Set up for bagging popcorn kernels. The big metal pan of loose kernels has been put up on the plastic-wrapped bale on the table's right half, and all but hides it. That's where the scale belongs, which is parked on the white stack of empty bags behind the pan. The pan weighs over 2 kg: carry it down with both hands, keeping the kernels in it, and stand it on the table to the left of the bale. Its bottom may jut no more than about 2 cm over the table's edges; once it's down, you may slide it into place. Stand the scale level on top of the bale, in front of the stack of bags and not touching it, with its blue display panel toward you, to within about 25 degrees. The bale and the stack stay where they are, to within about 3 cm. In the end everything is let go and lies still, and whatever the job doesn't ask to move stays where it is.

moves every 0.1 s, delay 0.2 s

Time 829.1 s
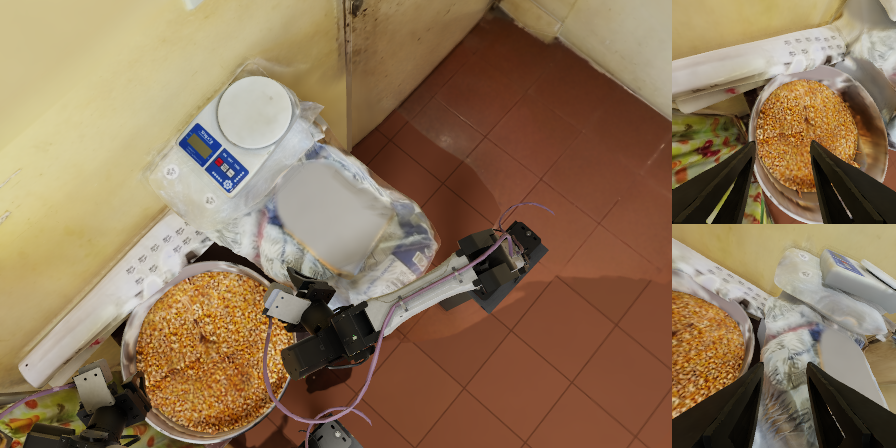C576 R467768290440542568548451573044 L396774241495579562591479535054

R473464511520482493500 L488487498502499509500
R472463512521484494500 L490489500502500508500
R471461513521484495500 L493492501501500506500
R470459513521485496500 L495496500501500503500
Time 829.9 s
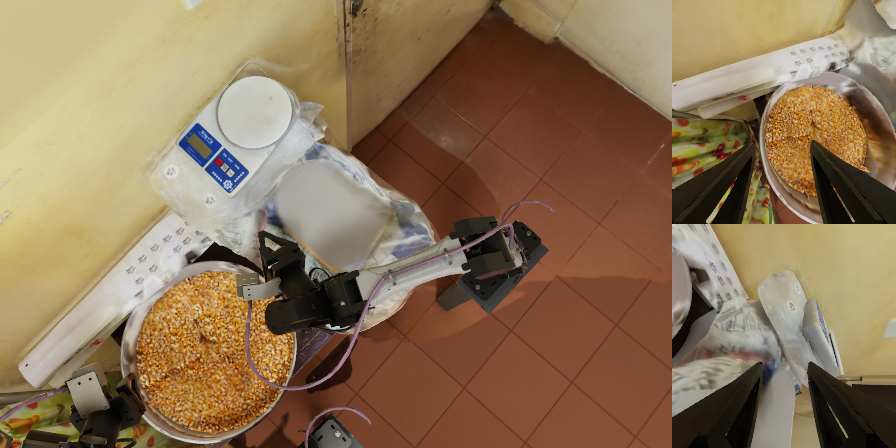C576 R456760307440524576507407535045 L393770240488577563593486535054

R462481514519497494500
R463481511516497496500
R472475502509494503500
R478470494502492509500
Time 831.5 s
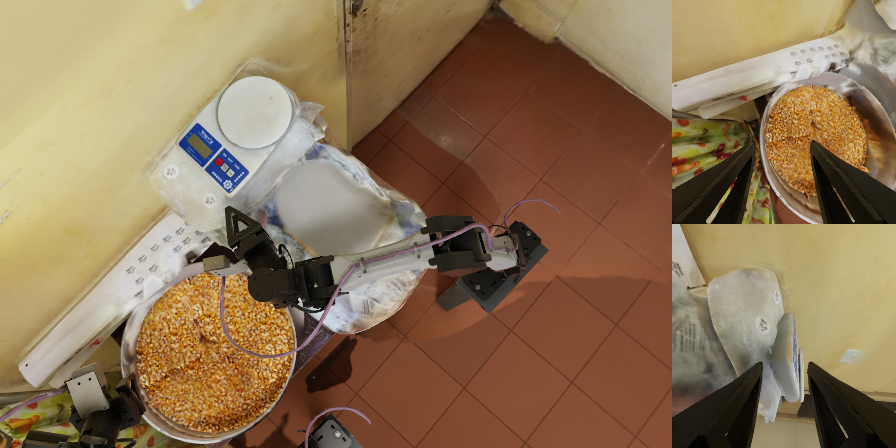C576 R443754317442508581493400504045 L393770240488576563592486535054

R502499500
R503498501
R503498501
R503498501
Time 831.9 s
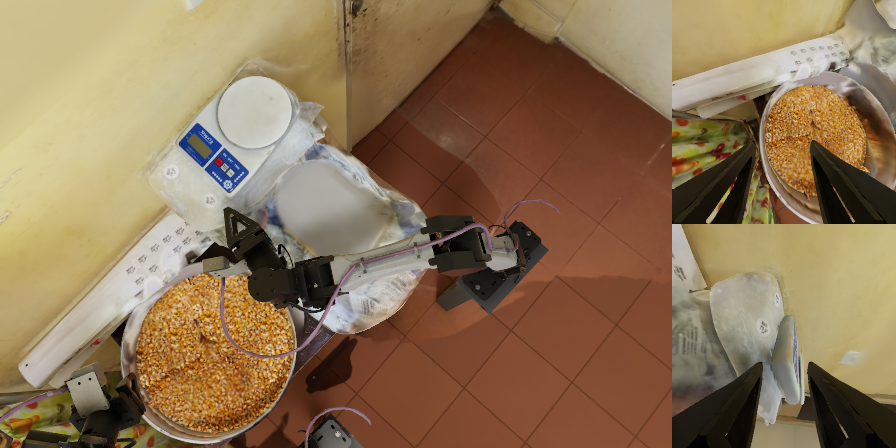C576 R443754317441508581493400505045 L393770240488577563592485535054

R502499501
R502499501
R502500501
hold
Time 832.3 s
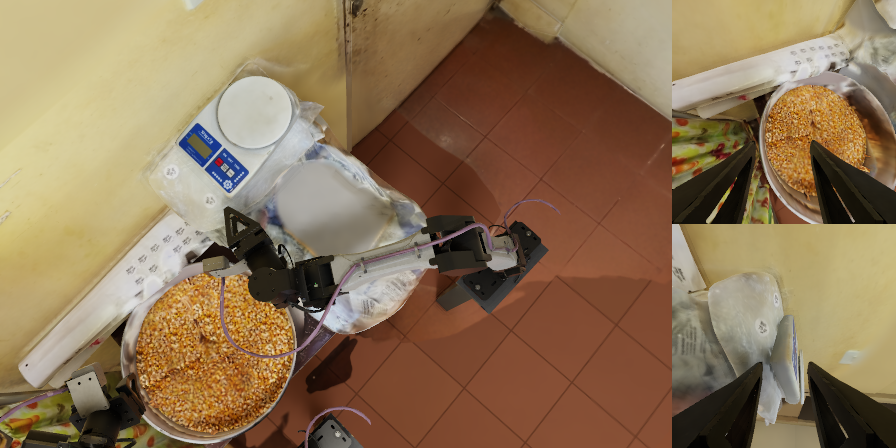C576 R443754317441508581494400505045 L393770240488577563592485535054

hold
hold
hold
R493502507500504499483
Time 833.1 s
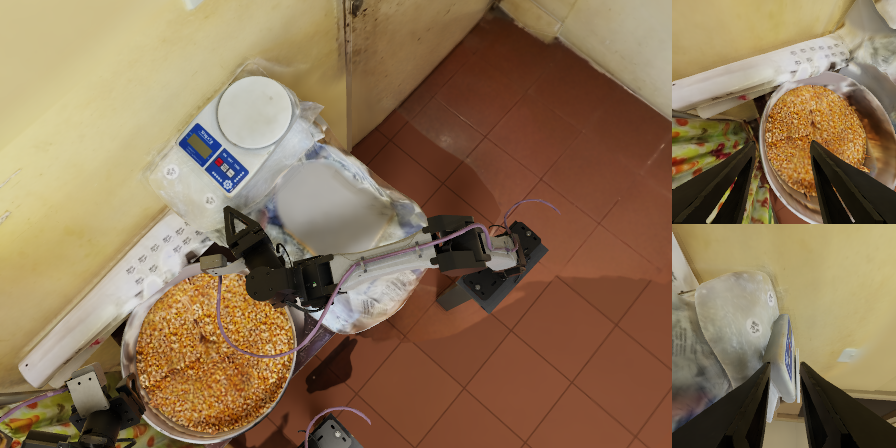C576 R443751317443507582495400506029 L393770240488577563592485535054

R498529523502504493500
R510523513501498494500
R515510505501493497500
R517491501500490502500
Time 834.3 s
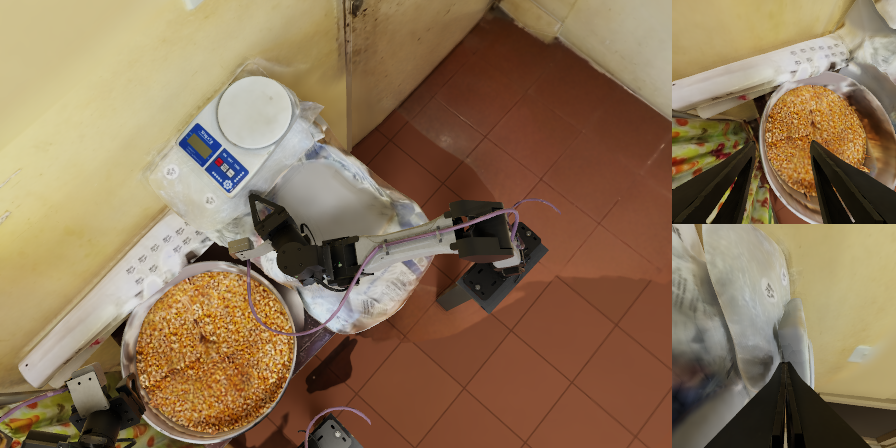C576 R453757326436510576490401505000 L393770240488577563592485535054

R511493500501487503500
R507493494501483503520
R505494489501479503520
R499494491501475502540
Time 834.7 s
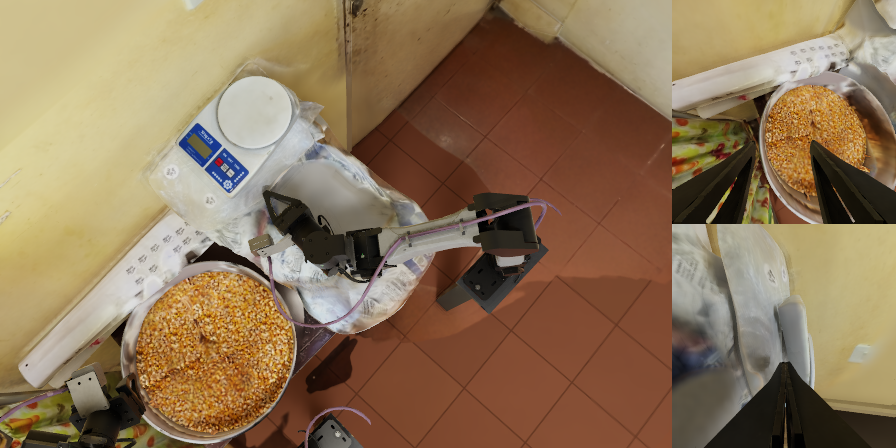C576 R460756327429510569490401505002 L393770240488577563592485535054

R495493495501473502536
R491493496501480503523
R490496494501486502506
R490498491502491502500
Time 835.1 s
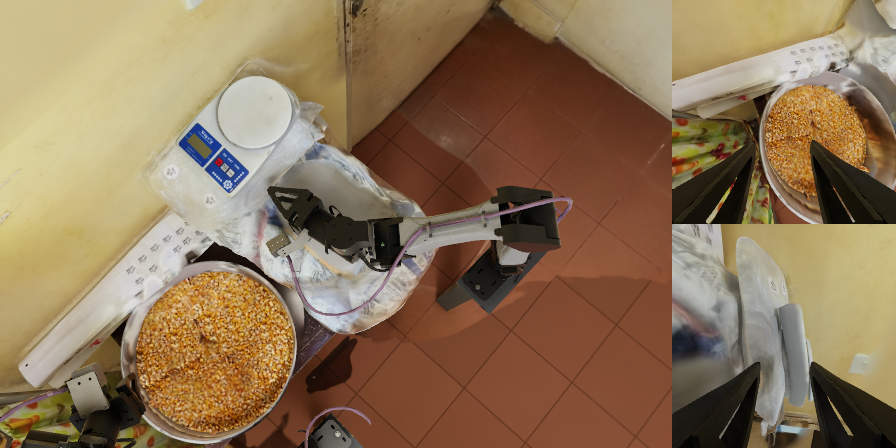C576 R463755327417511554490401505052 L393770240488577563592485535054

R492499492502493501500
R494499495502495501500
R495499496502497501500
R496500498
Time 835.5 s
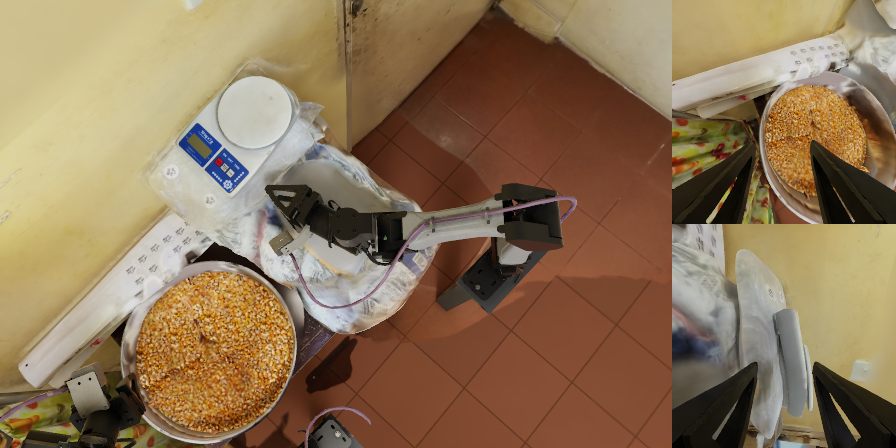C576 R461754326413510548491400504055 L393770240488577563592485535054

R497502499
R497504500
R498505501
R498507501
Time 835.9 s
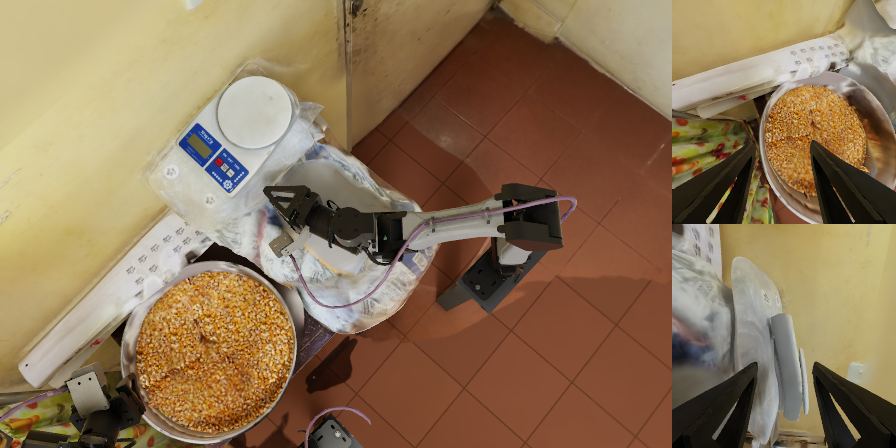C576 R461753325411508546493400503055 L393770240488577563592485535054

R498506501
R499504500
hold
hold
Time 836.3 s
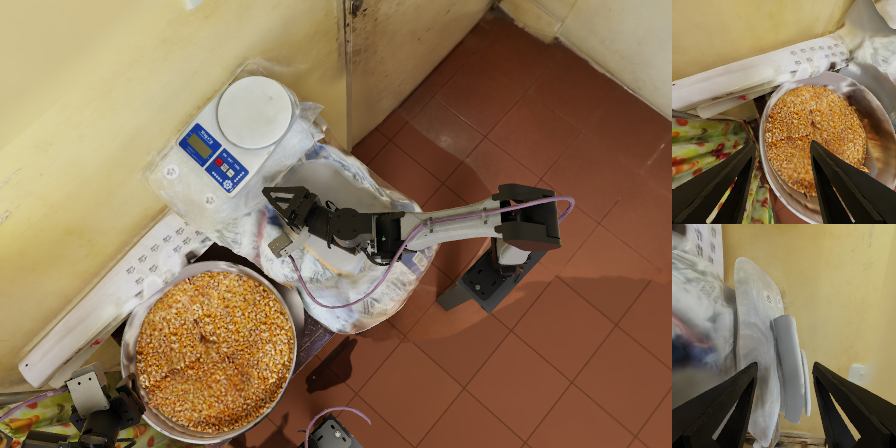C576 R460754325411508546492400502055 L393770240488577563592485535054

hold
R493500496500506500489
R485500490500512500489
R475498483500521500478
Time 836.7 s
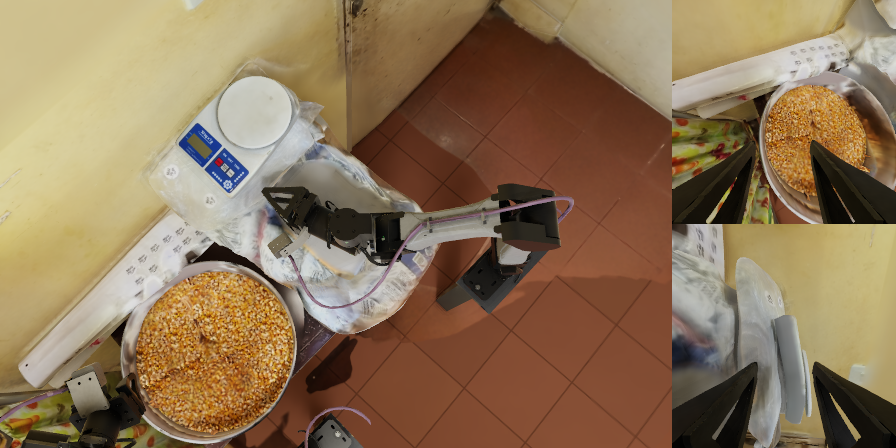C576 R460755325412508546492400502053 L393770240488577563592485535054

R470494479499528501484
R472493484499533502476
R476496489499537501484
R481500506499534499486
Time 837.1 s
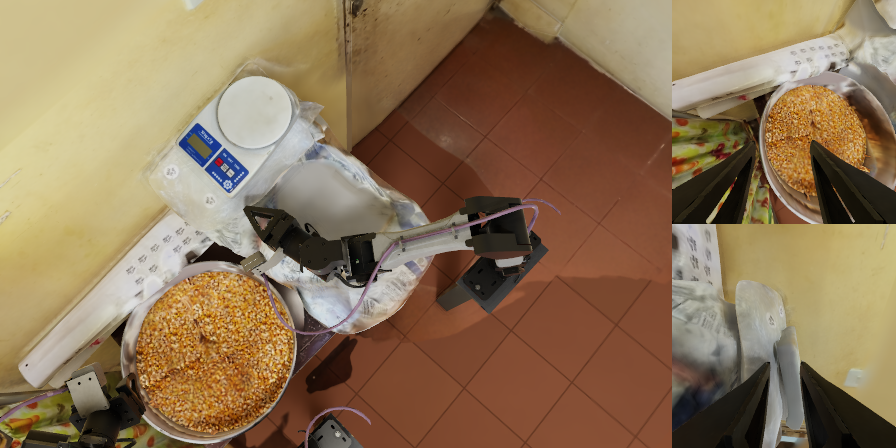C576 R449755316419508558492400502025 L393770240488577563592485535054

R484502518499530498494
R490503528500523497500
R492502533500519497500
R493503533500515497494
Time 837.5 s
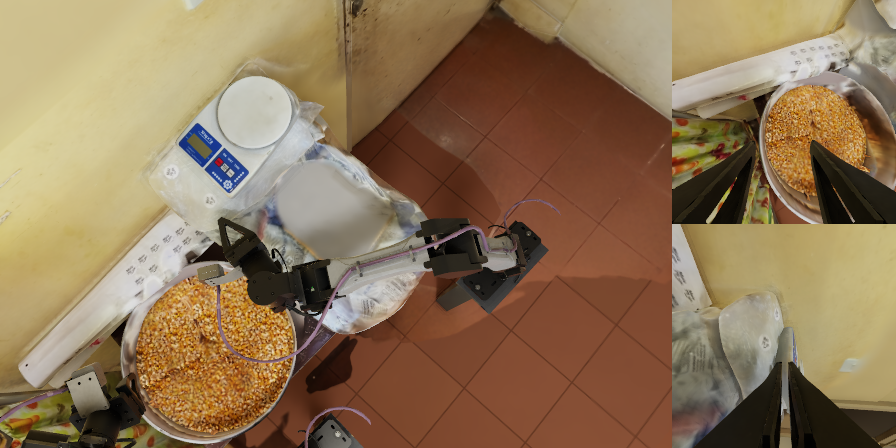C576 R439754313436507576496400505006 L393770240488577563592485535054

R491502530500512497494
R495503518500508497500
R500503509500505497500
R503503503500503498500
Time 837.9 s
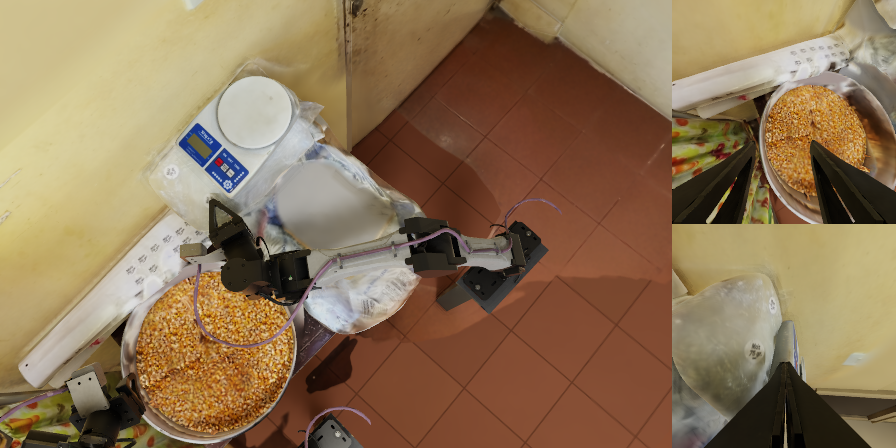C576 R434754323449507586496400506000 L393770240488577563592485535054

R503501502
R502500502
R502500502
R502500501
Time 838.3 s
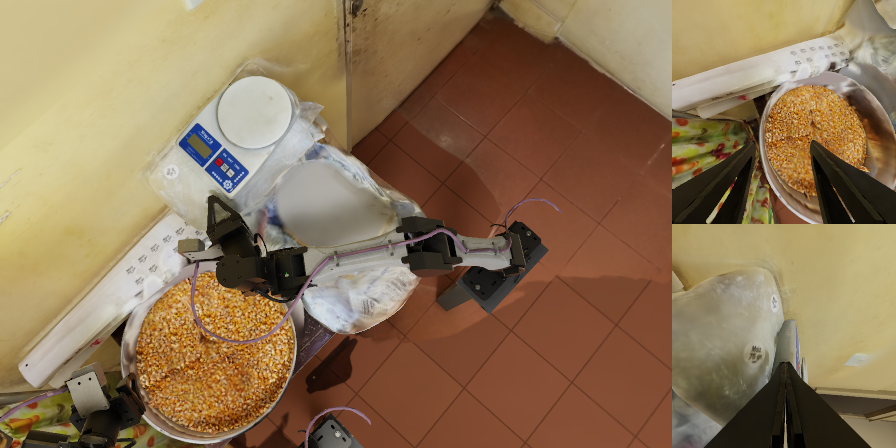C576 R433755325451507587494400505000 L393770240488577563592485535054

hold
hold
hold
hold
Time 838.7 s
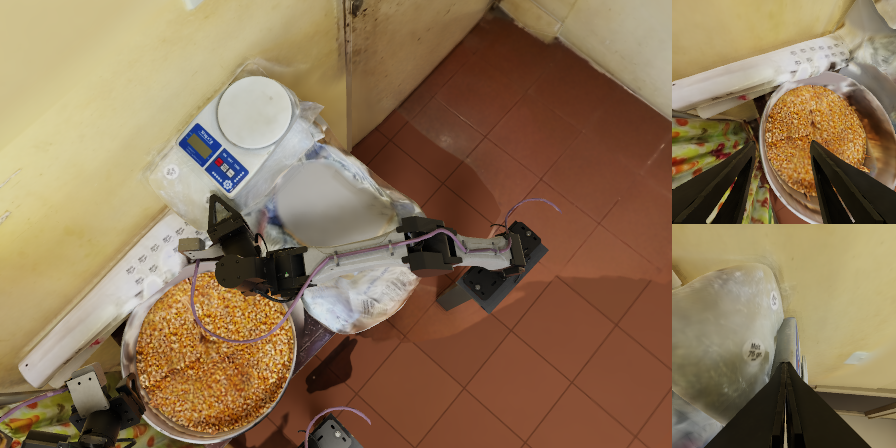C576 R434755325452508587494400506000 L393770240488577563592485535054

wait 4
R505499503500502500500
R510499507500503500500
R516499506500503500500
R521499505
R526491503
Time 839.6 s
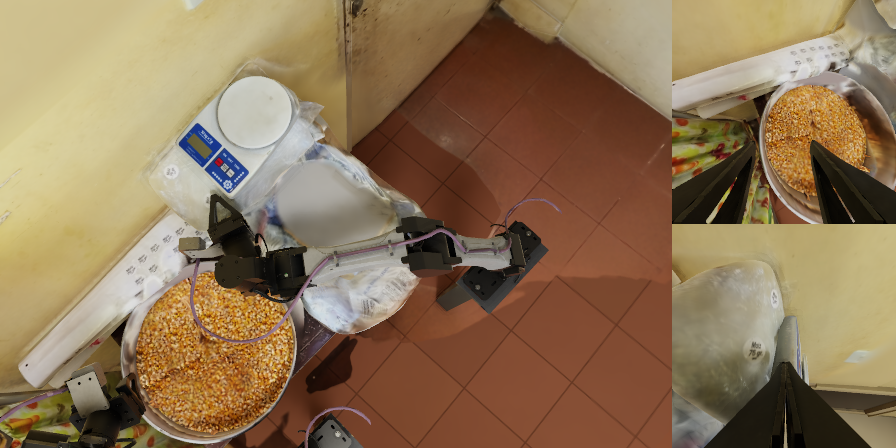C576 R435756325453508588494400506000 L393770240488577563592485535054

R528477502499500506500
R529472502499498507500
R527475502499495507500
R525478501499493507500
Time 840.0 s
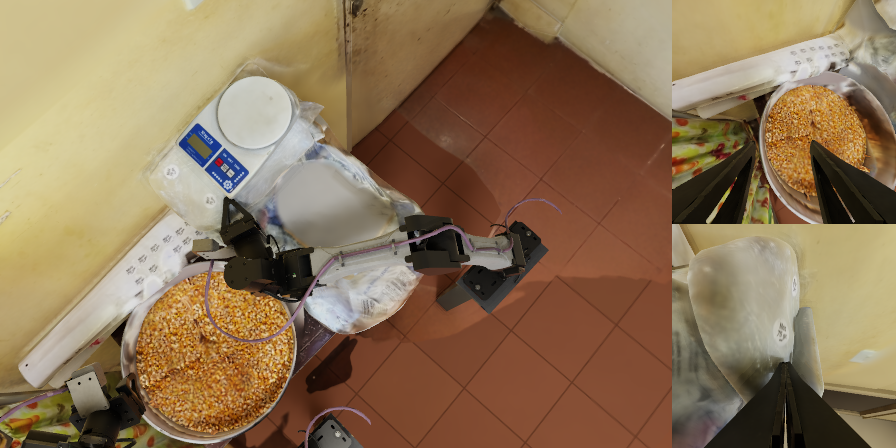C576 R439762326454510588488401505000 L393770240488577563592485535054

R522479500499491506500
R521479500499489506500
R520478500499488506500
R521478502499488506500
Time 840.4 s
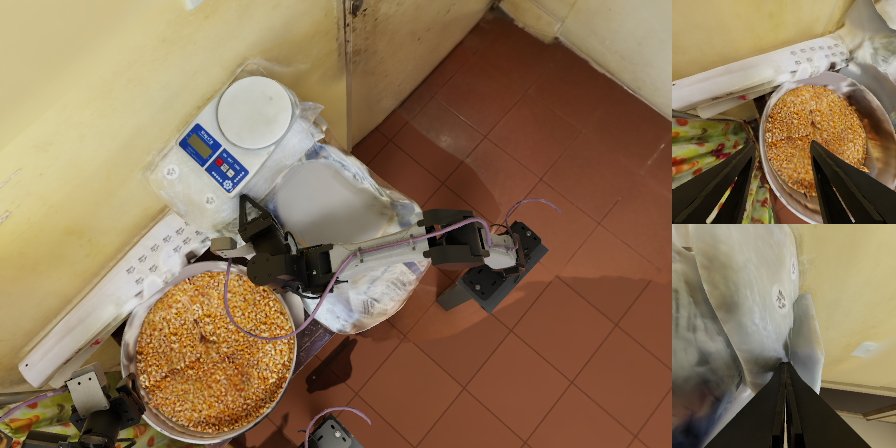C576 R448761327450510586489401505000 L393770240488577563592485535054

R520478504500488506500
R520480505500488506500
R518481504500488505500
R513481502500490505500
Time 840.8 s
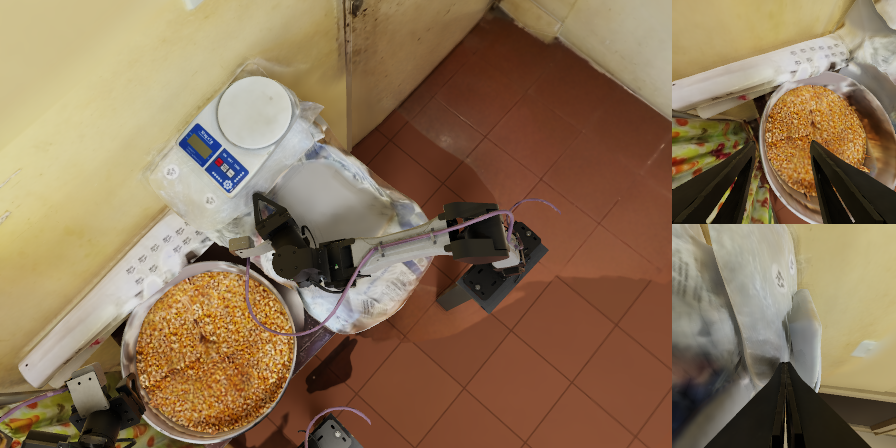C576 R454760327442511581489401505000 L393770240488577563592485535054

R507481499500493505500
R504483498500495505500
R504487494500493504516
R505487492501490503516
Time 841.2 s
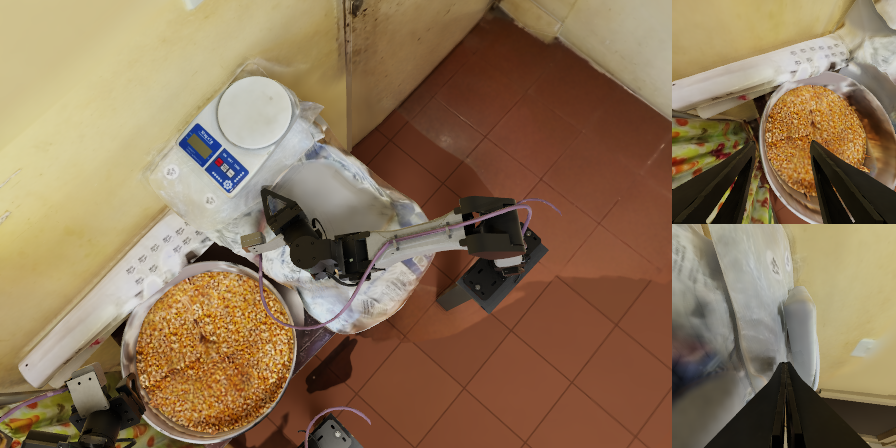C576 R457758329437510577490401505000 L393770240488577563592485535054

R506487490501489503512
R506483489501484504516
R506481489500480505516
R507481491500477505522
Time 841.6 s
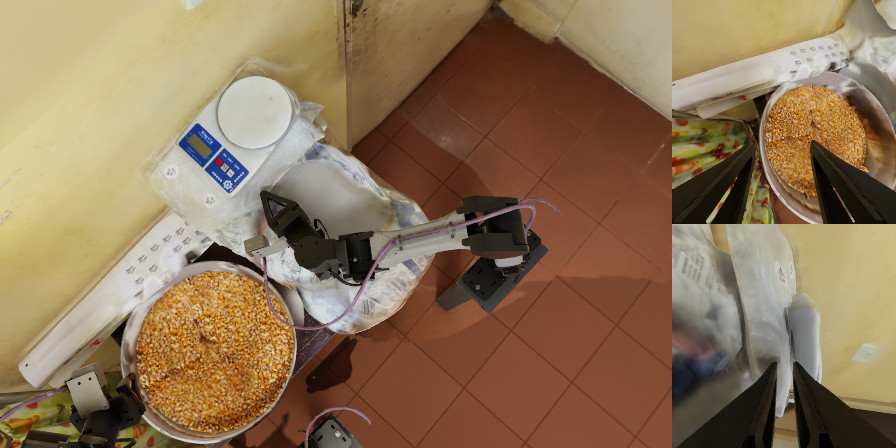C576 R458759327433511573489401505019 L393770240488577563592485535054

R506481493500476505514
R505482493500476505518
R504483491501476505511
R503484490501481504506
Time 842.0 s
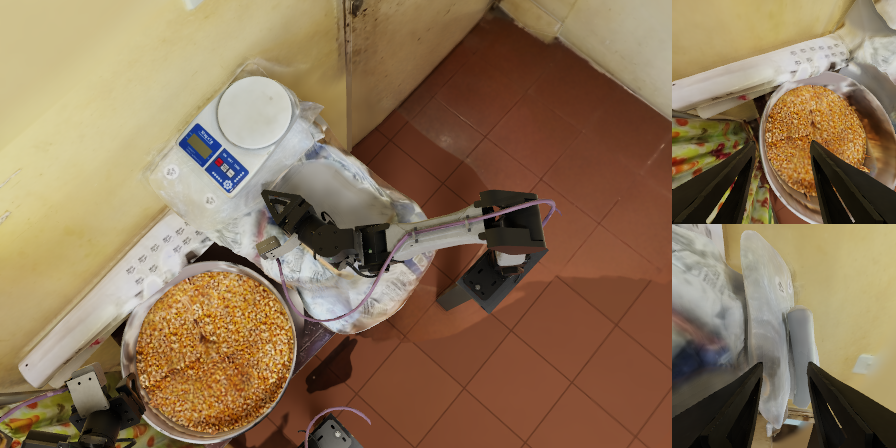C576 R459758326421512560488401505047 L393770240488577563592485535054

R502485490502487504500
R502485490502491504500
R504486493502494504500
R505486495501496504500
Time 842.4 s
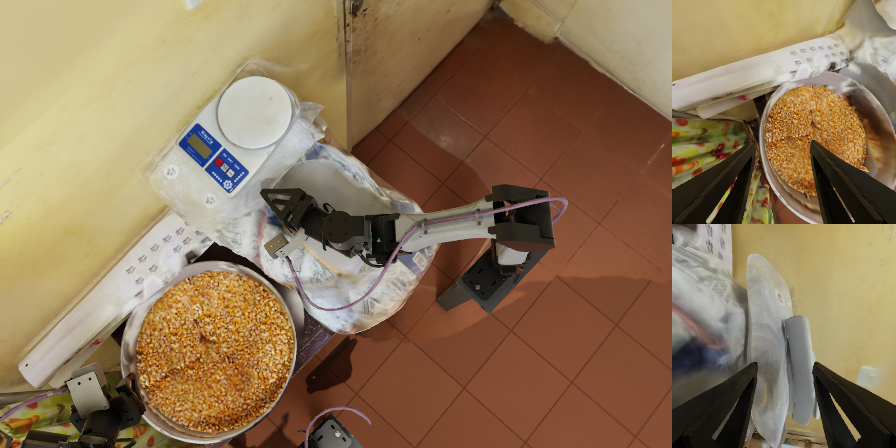C576 R459758325413513548488401504055 L393770240488577563592485535054

R506486496501497505500
R505486498501498504500
R504490499501498503500
R502495500
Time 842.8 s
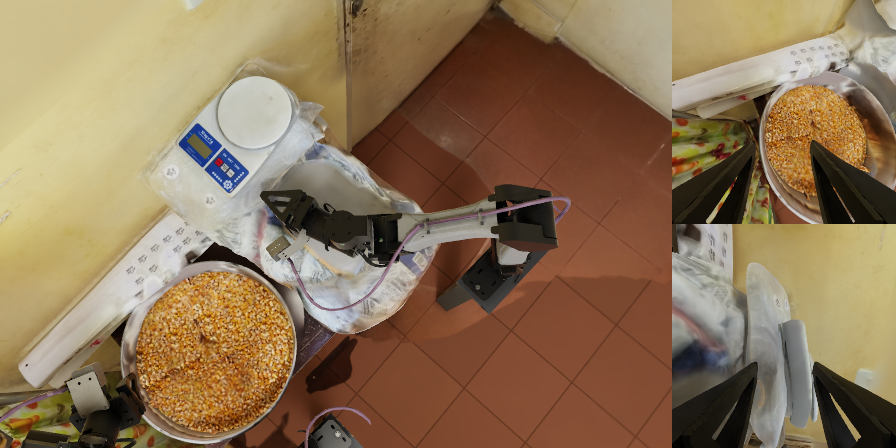C576 R459756324411511545489401503055 L393770240488577563592485535054

hold
R500503501
R500502501
R500502501
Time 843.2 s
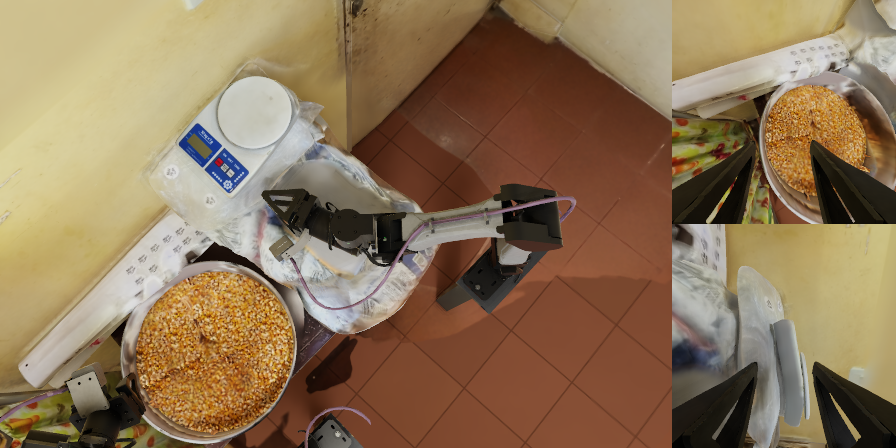C576 R460754323410509543492400502055 L393770240488577563592485535054

R500502501
R500502501
R500502500
hold
R500502500
hold
hold
R500502500
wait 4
R492502495500507500489
R484502490500514500489
R473502485500523500478
R467500480499529500483
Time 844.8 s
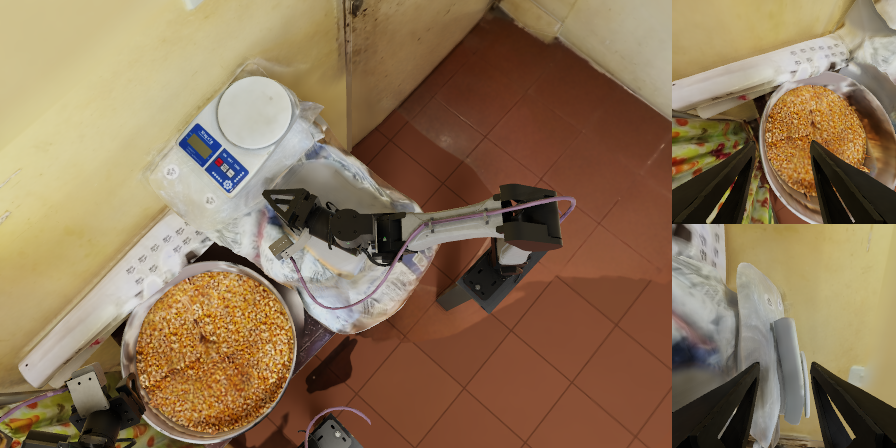C576 R460754324412509546492400502048 L393770240488577563592485535054

R469500485499534501475
R473501491499537500484
R477504508500535499487
R480507520500532498495
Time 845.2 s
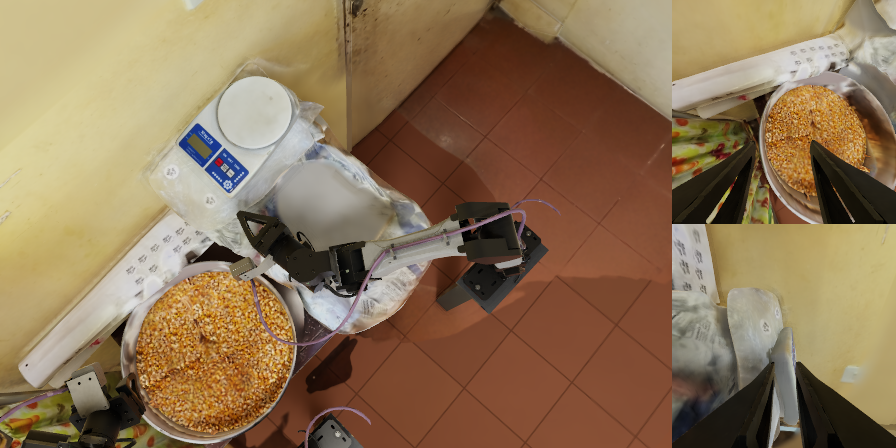C576 R446753315424507564493400504017 L393770240488577563592485535054

R485509529500525497500
R486509533500521497500
R487509533501517496494
R486509529501514497494
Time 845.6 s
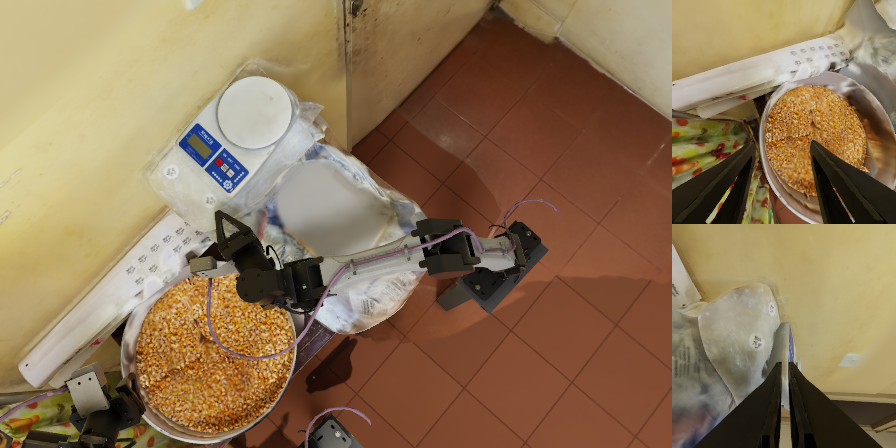C576 R437752317444507582497400506006 L393770240488577563592485535054

R491512517501509496500
R496513507500506496500
R500511501500503496500
R500507500
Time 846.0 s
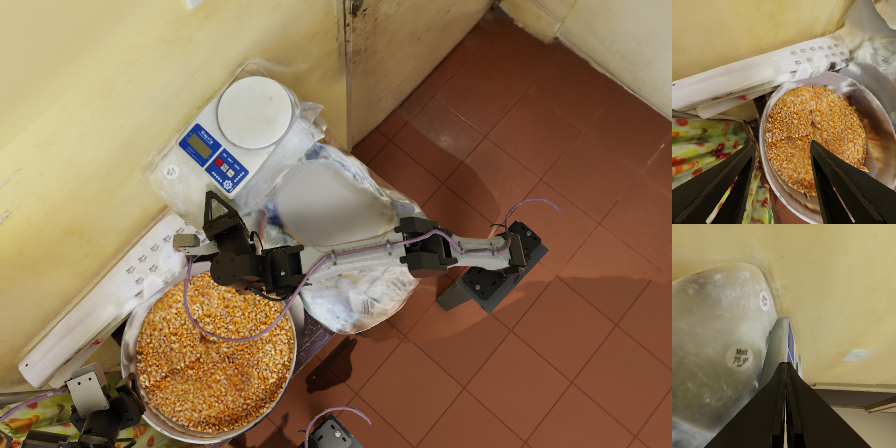C576 R433752326454506589497400506000 L393770240488577563592485535054

R499507500
R499506500
R499506500
R499506500
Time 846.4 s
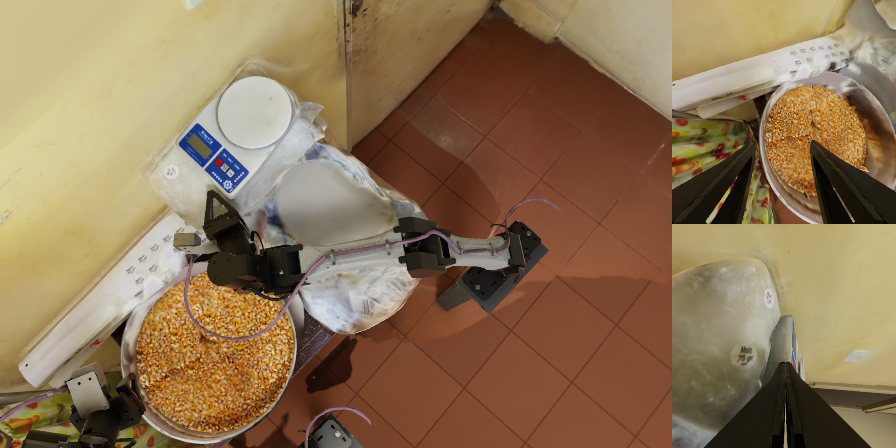C576 R433753327456508589494400506000 L393770240488577563592485535054

R499504500
hold
hold
R500498500
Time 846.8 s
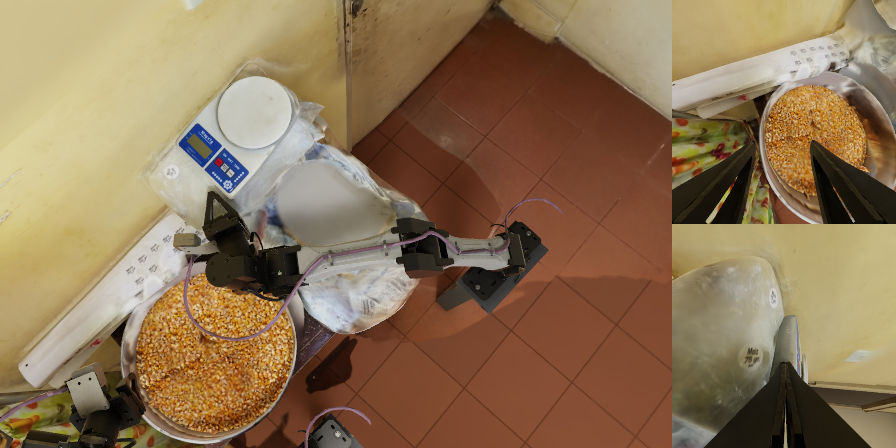C576 R433755327457508590494400506000 L393770240488577563592485535054

R500498499
hold
hold
hold
hold
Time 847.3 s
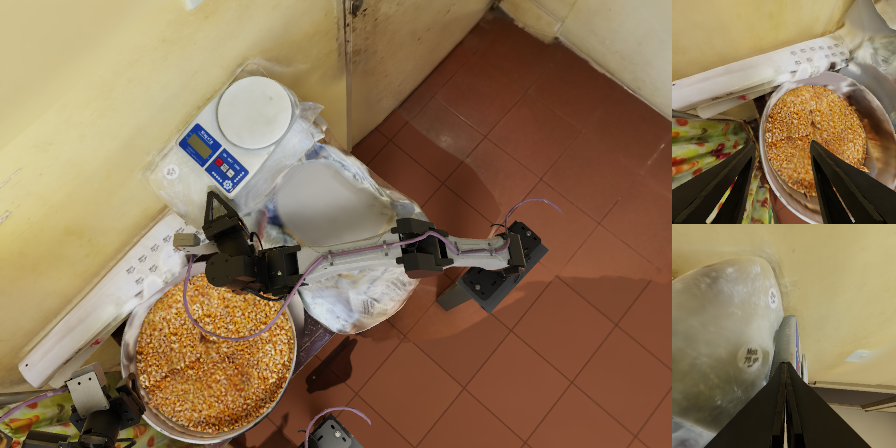C576 R433755327457508590494400506000 L393770240488577563592485535054

R505500504
R509500507
R513500510
R517489512
R520475514499500506500
R521472517499500507500
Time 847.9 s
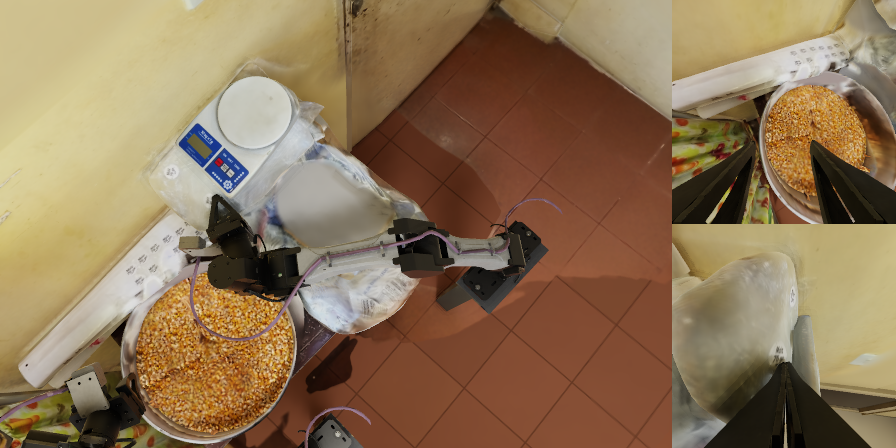C576 R434762327457510590489401505000 L393770240488577563592485535054

R520475517500500506500
R519478516500500505500
R516478515500500505500
R512478513500501505500
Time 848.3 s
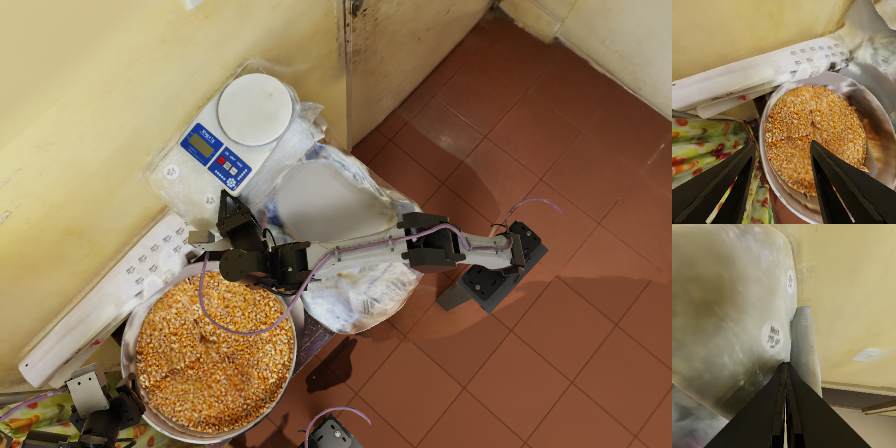C576 R438761330456510589490401506000 L393770240488577563592485535054

R510479512500501504500
R509479511500502504500
R509479511500501504500
R509479511500501504500
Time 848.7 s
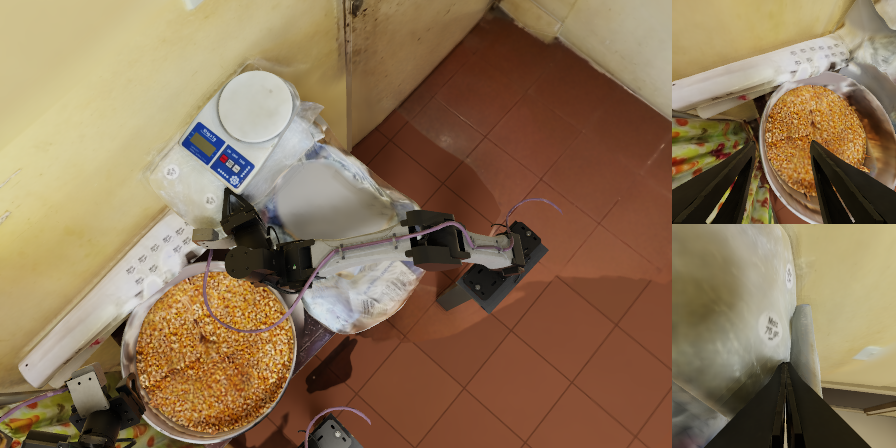C576 R440760331456509589491401506000 L393770240488577563592485535054

R508480510500502504500
R506483507500501504500
R503489502
R501496498
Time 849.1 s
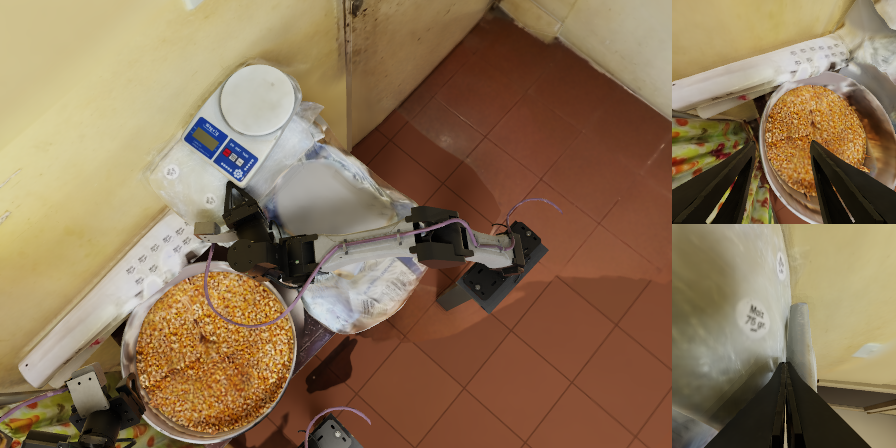C576 R441757333456509590492400506000 L393770240488577563592485535054

R500501497
R500504497
R500504497
R500504497
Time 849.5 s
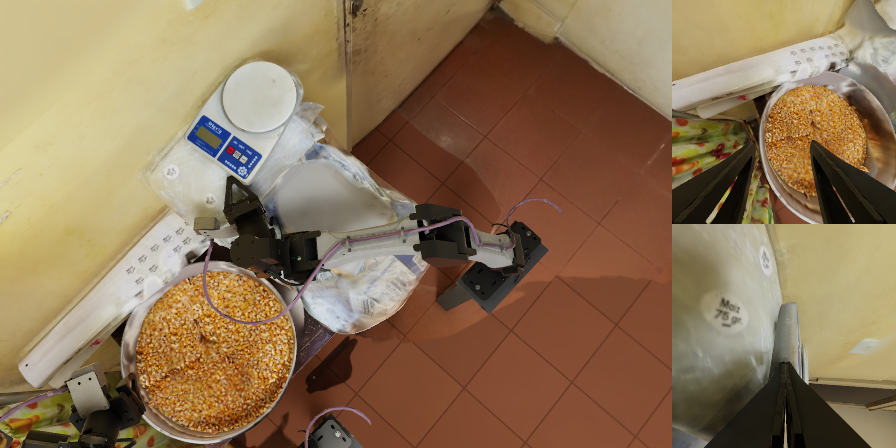C576 R442754334456508590495400506000 L393770240488577563592485535054

R500503497
R499503498
R500502498
R500502499
R500502499
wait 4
R500502500
hold
R499494496495499504500
R499487493490497509500
R499476490484494516500
R498467486479491522500
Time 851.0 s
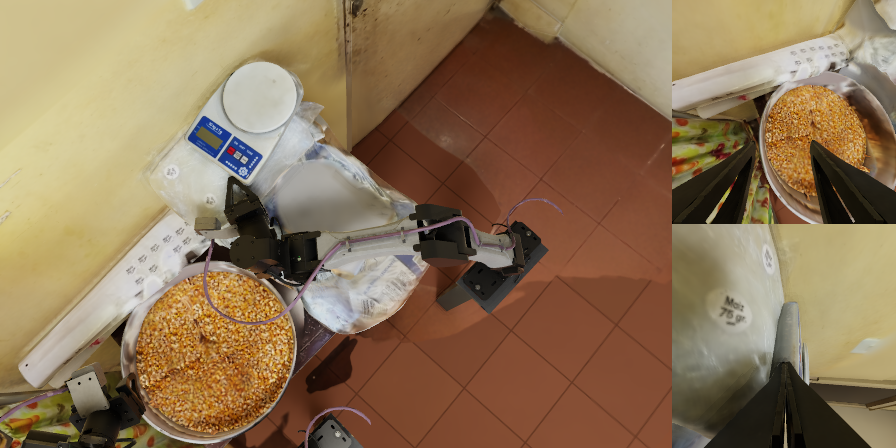C576 R442755334457509590496400508000 L393770240488577563592485535054

R502464491475489525500
R504466496473487525500
R508475508471487524500
R510483517470486523500
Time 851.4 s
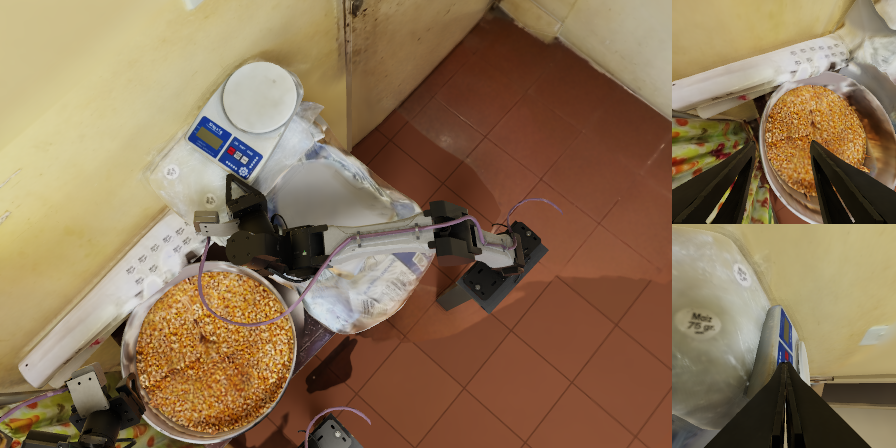C576 R444746333451515586513404524000 L393770240488577563592485535054

R512491526470486521500
R511496526470485520500
R508496523469484521500
R507495520469482521500
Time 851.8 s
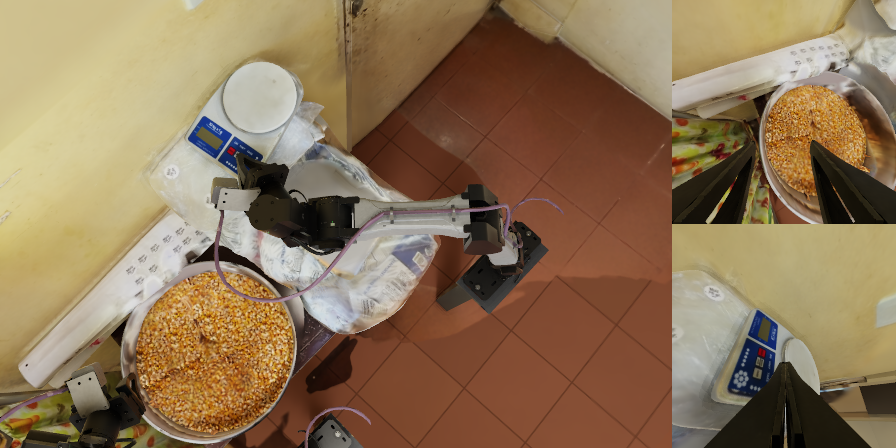C576 R450737341440523577532419549000 L393770240488577563592485535054

R510496525469480520500
R513496529469478520500
R515497535470476518500
R515497536471474517500
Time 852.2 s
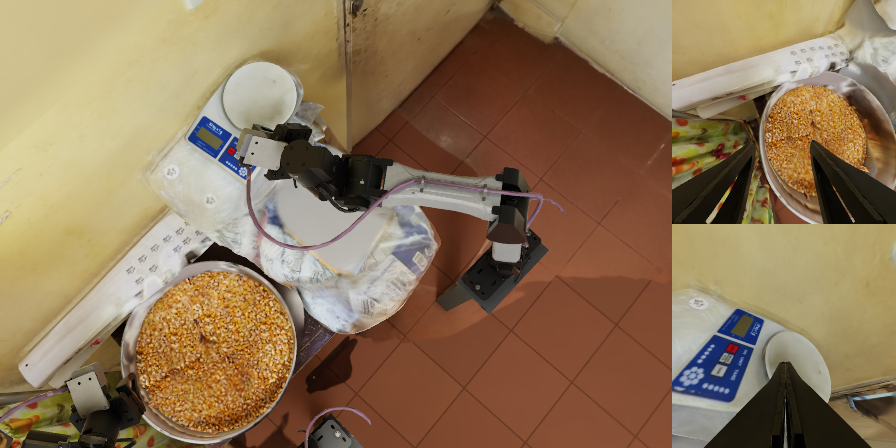C576 R458735355429529564539442571000 L393770240488577563592485535054

R513499535474471515500
R513502533476469513500
R512505532477468512500
R510507533478467511500
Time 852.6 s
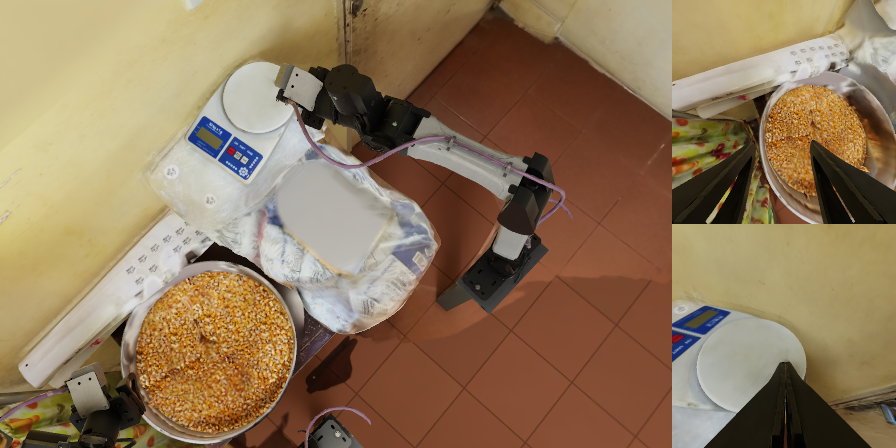C576 R469735376418533547537467587000 L393770240488577563592485535054

R496519529479466509500
R486530523480466506500
R473537508484469504500
R466538496487473503500
